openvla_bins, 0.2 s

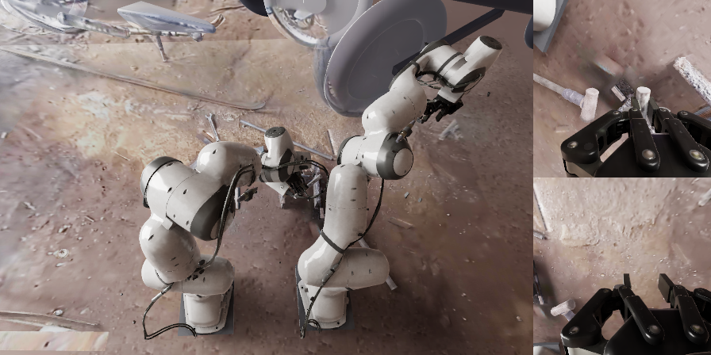R 646 -233 1172, -1 47 88, 100 0 2, 46. L 129 63 1208, 30 61 73, -64 -44 63, 17. Camera 1269, 1 -46 -89

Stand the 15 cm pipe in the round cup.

128 128 128 128 128 128 131 133 113 128 109 117 109 1
